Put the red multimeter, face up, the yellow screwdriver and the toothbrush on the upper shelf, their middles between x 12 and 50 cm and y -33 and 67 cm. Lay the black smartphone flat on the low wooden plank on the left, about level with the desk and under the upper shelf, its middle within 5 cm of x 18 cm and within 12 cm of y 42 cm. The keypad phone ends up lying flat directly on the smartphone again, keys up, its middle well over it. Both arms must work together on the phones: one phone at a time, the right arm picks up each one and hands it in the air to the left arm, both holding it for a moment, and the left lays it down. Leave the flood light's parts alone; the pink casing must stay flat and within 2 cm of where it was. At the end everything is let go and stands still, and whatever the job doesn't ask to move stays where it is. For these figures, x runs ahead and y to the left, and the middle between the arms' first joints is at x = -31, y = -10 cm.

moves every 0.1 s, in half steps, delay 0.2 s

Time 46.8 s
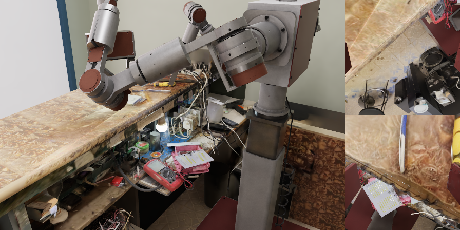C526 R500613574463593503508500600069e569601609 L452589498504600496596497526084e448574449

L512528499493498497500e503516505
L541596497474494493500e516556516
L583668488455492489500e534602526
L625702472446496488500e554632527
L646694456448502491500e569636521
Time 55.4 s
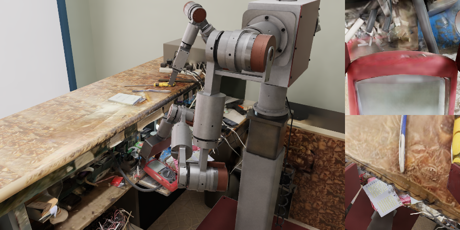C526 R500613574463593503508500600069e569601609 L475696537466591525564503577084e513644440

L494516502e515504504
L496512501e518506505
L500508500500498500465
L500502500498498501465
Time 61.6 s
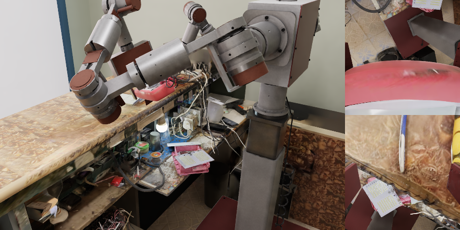C526 R500613574463593503508500600069e569601609 L478601505533594506581469550082e448569431

hold
L488504511502500503490e501502504
L456510539510500508490e499506513
L415518567517498515490e499510520
L377524582521496524490e499512527
L352528584519496533490e499514532
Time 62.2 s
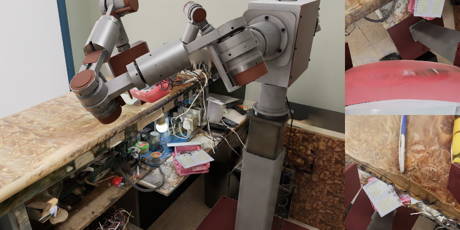C526 R500613574463593503508500600069e569601609 L471602511528595511582470548082e448570433

L338530574516498538490e502516535
L339528557510502537490e502516532
L357524538505502533490e503514529
L389518521502502528490e502512521
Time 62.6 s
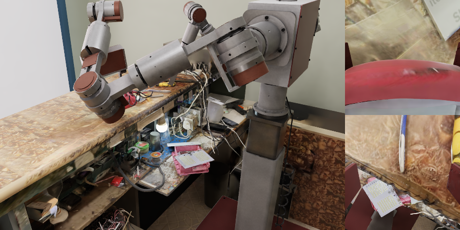C526 R500613574463593503508500600069e569601609 L438609527504597524588485546082e448573439

L433510508499502517490e502506513
L475502502500500507490e501502504
hold
hold
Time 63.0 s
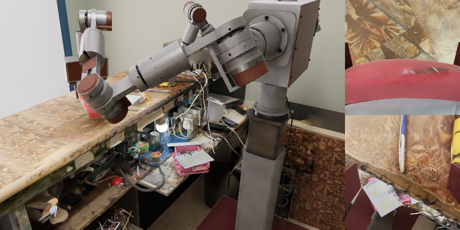C526 R500613574463593503508500600069e569601609 L418613531489596525590499544082e448575443

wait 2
L500502500
L501504502
L500504500
L500506500
L500506500
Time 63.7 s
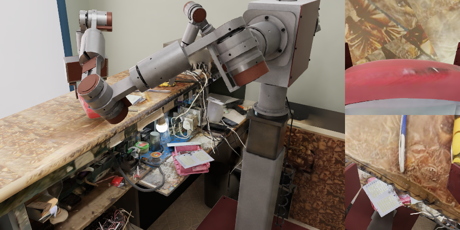C526 R500613574463593503508500600069e569601609 L418614531489596525590499544082e448576443

L500504500
L500504500
L500506500e504514507
L500506500e504514507
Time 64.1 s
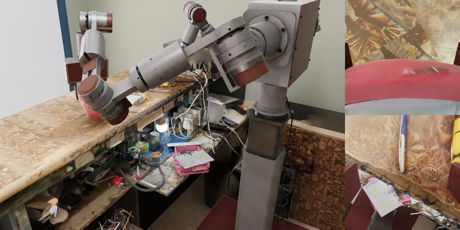C526 R500613574463593503508500600069e569601609 L418615531489596525590499544082e449577443

L503506501
L502506499
L500506500
L500506500
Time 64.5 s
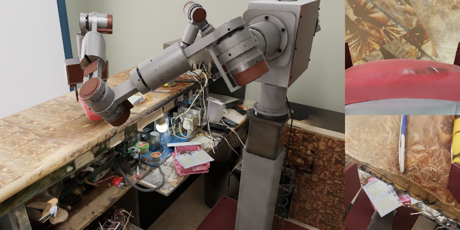C526 R500613574463593503508500600069e569601609 L418616531489596525590499544082e449578443

L500504500
L500504500
L500506500
L500506500
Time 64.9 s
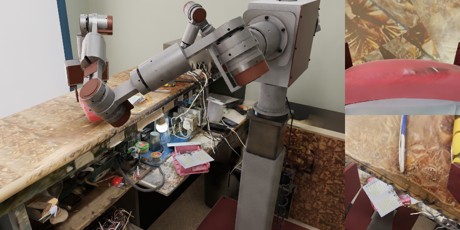C526 R500613574463593503508500600069e569601609 L418617531489596525590499545082e449579443

L500506500
L500504500
L500504500
L500506500
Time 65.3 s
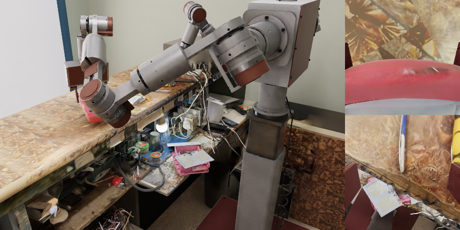C526 R500613574463593503508500600069e569601609 L418618531489596525590499544082e450580443

L500506500
L500506500
L500504500
L501504497
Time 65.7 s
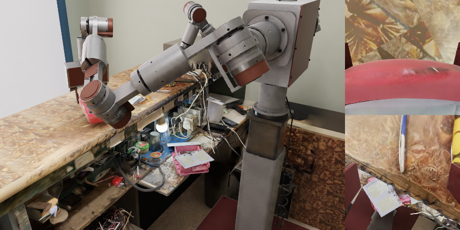C526 R500613574463593503508500600069e569601609 L418619532489596525590499544082e450580443

L500506500
L500506500
L500506500
L500506500
L500504500
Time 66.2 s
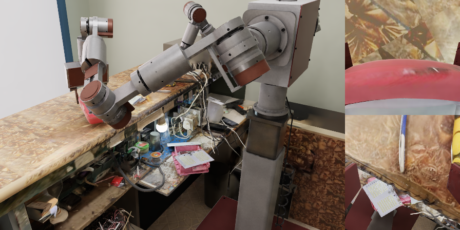C526 R500613574463593503508500600069e569601609 L418619532488596525590499544082e450580443

L500500500
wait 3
L500498500500500500514
L500496500
L497472509
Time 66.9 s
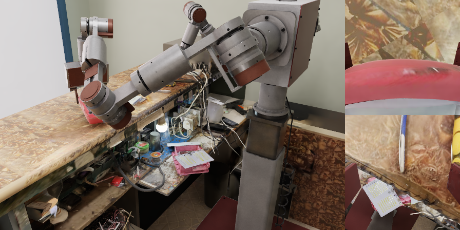C526 R500613574463593503508500600069e569601609 L418619532488596526590500544082e450580443

L491448518
L494434509
L502430496
L502458496
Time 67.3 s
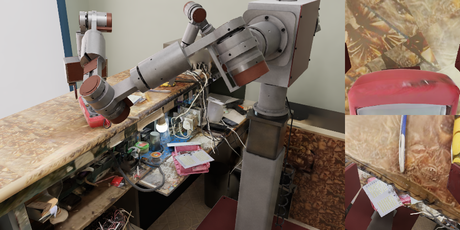C526 R500613574463593503508500600069e569601609 L417613534488596525590499544084e449577446

L500488500
hold
hold
hold
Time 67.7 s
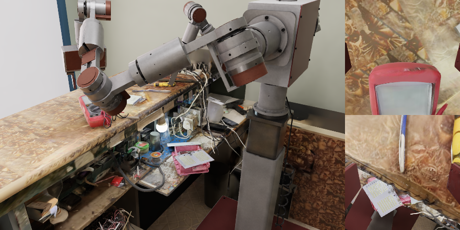C526 R500613574463593503508500600069e569601609 L417604533487596526590500544084e448572447

hold
L512498499499506498500e502504499
L545494496499524496500e503512498
L583488491499546496500e505522497
L608482478499562496500e509530499
L621478465501574497500e511536498
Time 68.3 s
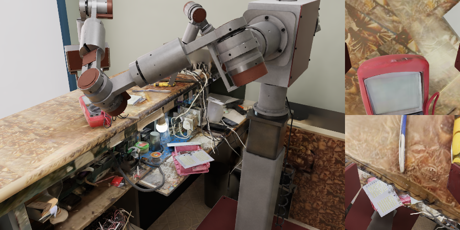C526 R500613574463593503508500600069e569601609 L424603533493596527595498531084e448574447

L619478452502578499500e512536499
L607482443501576502500e512534499
L587486442502568506500e512530499
L563492453502552506500e509524499
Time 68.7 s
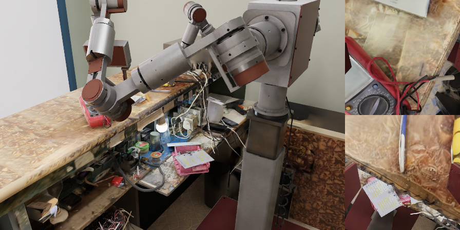C526 R500613574463593503508500600069e569601609 L449599524509596526597498475084e450581446

L535496469501530504500e504514499
L512500489500510500500e503506501
hold
hold
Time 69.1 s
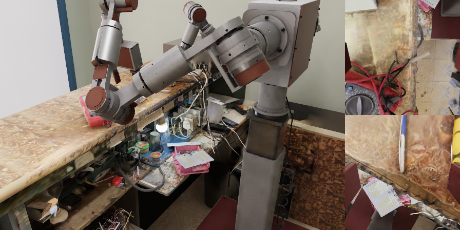C526 R500613574463593503508500600069e569601609 L460597515514596523584501445084e452585446

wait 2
L506508498501504497500e504508495
L524530496504508488500e514534486
L549558491508512473500e531564470
L572576486512516461500e547588455
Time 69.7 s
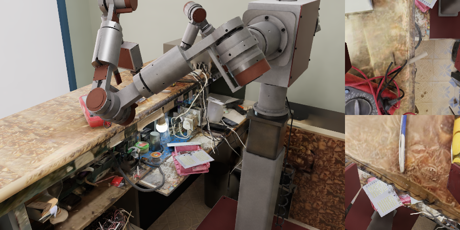C526 R500613574463593503508500600069e569601609 L462599515517596523582499443084e453588445

L588582480517516453500e565600442
L599580472521514448500e580604430
L602572466523510448500e594598421
L595560463526504452500e602586415
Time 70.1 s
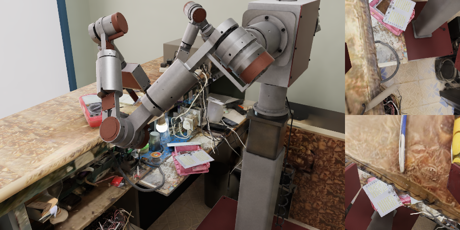C526 R500613574463593503508500600069e569601609 L478614512547583530571484432084e465606435

L587544461525498455500e605570416
L574530463522494461500e598550420
L558522468518494469500e584534432
L541514475513494477500e567520448
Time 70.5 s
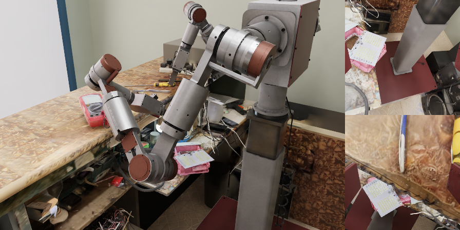C526 R500613574463593503508500600069e569601609 L498625504573554542562475426084e485623418

L523508484508494487500e541510468
L508504494502498496500e517504486
hold
hold
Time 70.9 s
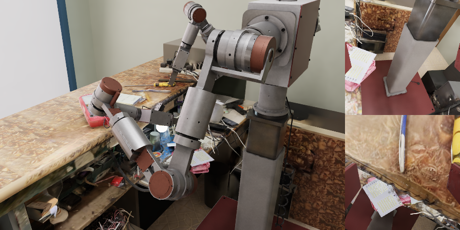C526 R500613574463593503508500600069e569601609 L505628500577540549561472426084e497627408

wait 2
L497512502498498501500e500498493
L488544511497494509500e498488479
L477586516494492521500e494478463
L468622509492492532500e491468453
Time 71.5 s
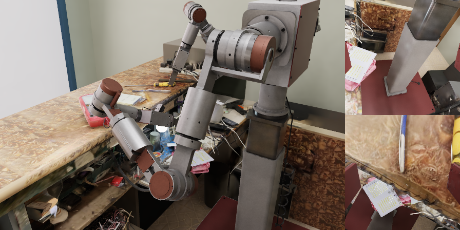C526 R500613574463593503508500600069e569601609 L504630501576541550563474427084e497626406

L463642496491496540500e488464450
L465646480492504542500e487460451
L470632469493508540500e487462458
L478604467493510533500e492470467
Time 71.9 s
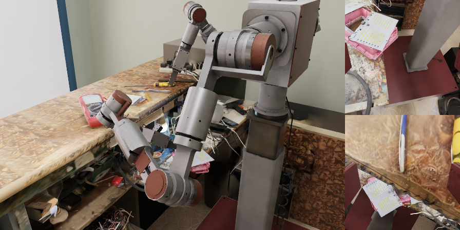C526 R500613574463593503508500600069e569601609 L497656502561561550570488430084e496620397

L487560477496508519500e493482483
L494522492500502507500e499492491
L499504498
hold
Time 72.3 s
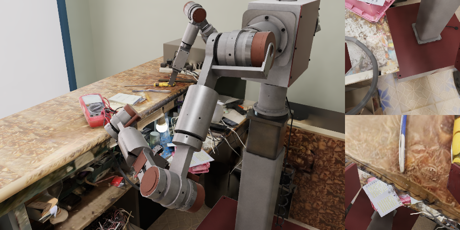C526 R500613574463593503508500600069e569601609 L493675497550574545567500426084e494615391

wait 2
R508502494498494501500e504506502
R534508479498474501500e515524512
R570518465496452501500e530544523
R603526456494436502500e543558532
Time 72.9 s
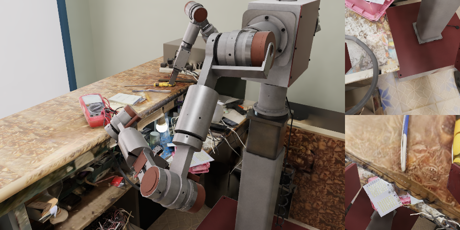C526 R502613573462593501502500600069e570603610 L493675497550574545567500426084e494614391

R629532455496424505500e555566536
R644534460499422506500e561566534
R643534465501428504500e558558526
R620530475502442506500e550546522
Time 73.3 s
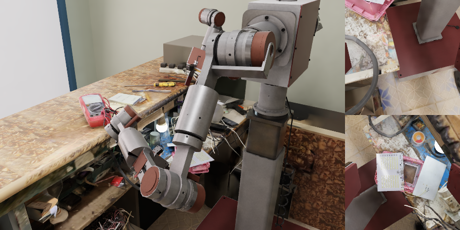C526 R530619562466591476446502584069e581616617 L493675497550574545567500426084e494614391

R576520488501466504500e533528514
R528508498500488500500e513510506
R504500499
hold
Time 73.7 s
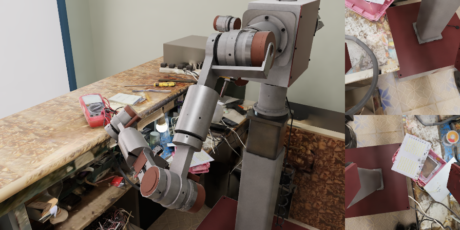C526 R547623559471590468424499565069e588623620 L493675497550574545567500426084e494614391

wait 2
R499512506497504499500e514512507
R497540517489514498500e550538522
R499576534481526493500e599566537
R511610553476536489500e645582545
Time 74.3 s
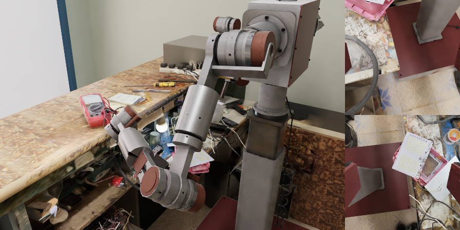C526 R547626560472590467426501567069e593626622 L493675497550574545567500426084e494614391

R529634569478542488500e685582547
R554644582483542489500e706564543
R574640583491538489500e709540536
R583624574495532489500e689516528
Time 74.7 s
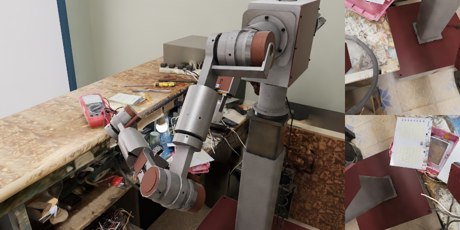C526 R551649572467586461446517583069e623641631 L493675497550574545567500426084e494614391

R578594559499524491500e650498520
R553554537501514494500e592494511
R523520513e534496504
R504504502
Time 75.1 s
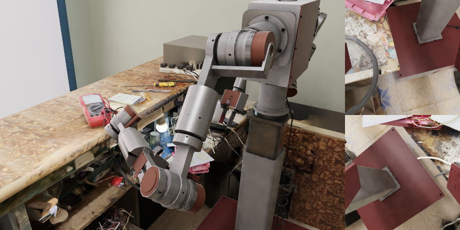C526 R566673585465587465466523591069e659645636 L493675497550574545567500426084e494614391

hold
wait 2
R496510515500508500500e510498501
R487536557503530501500e536496500
R485566611510554501500e567490499
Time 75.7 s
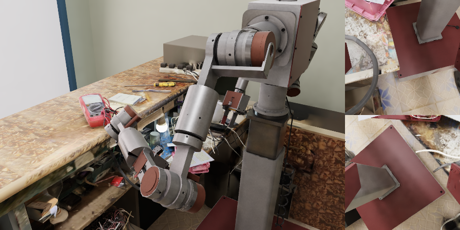C526 R567674587464587466469523592069e664644637 L493675497550574545567500426084e494614391

R499586657516568502500e588482499
R519590684519572507500e603474499
R543580690524564511500e604468501
R558562673526550509500e592464501
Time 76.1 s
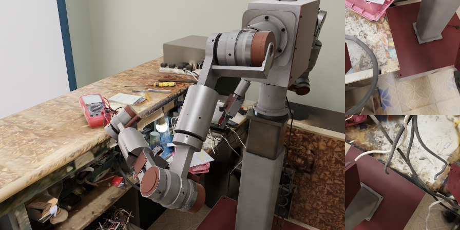C526 R565688613452588492510515598069e677642637 L493675497550574545567500426084e494614391

R557542635522534507500e570468501
R539522580513518506500e544478502
R518508527506506501500e517492501
R505502504
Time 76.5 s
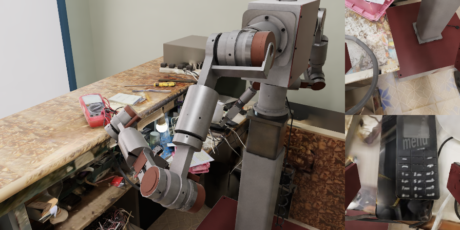C526 R575700646449583522542502591069e694636637 L493675497550574545567500426084e494614391

hold
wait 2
R494512499500498500500
R492522498500496500500
R493522500500496500500
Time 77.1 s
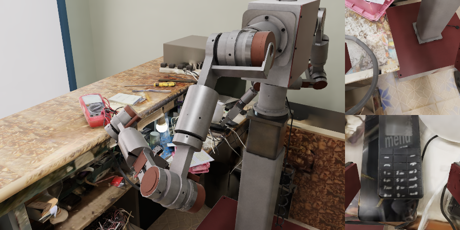C526 R576701649449582525544500590069e696635637 L493675497550574545567500426084e494614391

R496520501
R497518499
R497516499
R497512499
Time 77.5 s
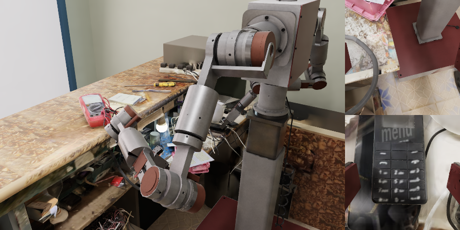C526 R575706649449582524543500590069e696635637 L493675497550574545567500426084e494614391

R498508501
R500504500500500500467
R500502500500500500467
R500500500500500500485
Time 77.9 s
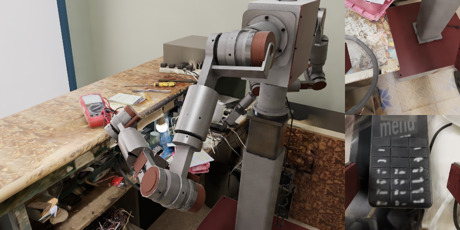C526 R575708649449582524543500590060e695635637 L493675497550574545567500426084e494614391

R500500500500500500489
R500500500500500500489
R500500500500500500489
R508470494
R518440491
R512462497
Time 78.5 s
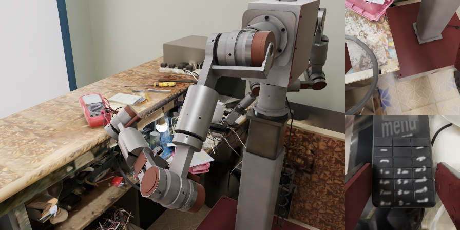C526 R575707648448582524542500591048e695635637 L493675497550574545567500426084e494614391

R503492501
hold
hold
hold
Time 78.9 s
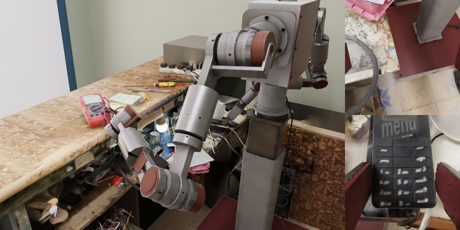C526 R576700647448582523542500591048e697634637 L493675497550574545567500426084e494614391

R502500492497498499490e500500500
R504492466488494493490e494504494
R507482431479488487490e484512487
R507466399471480486490e475516481
R513450376466470484490e471520478
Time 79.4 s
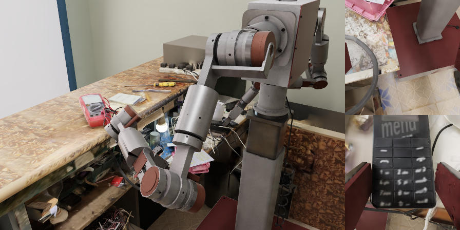C526 R578700642451586517539504592048e696635637 L493675497550574545567500426084e494614391

R520434364462462487490e468520478
R527422364464456493490e470518477
R529420382469456497490e474514479
R529432411476464499490e477512484
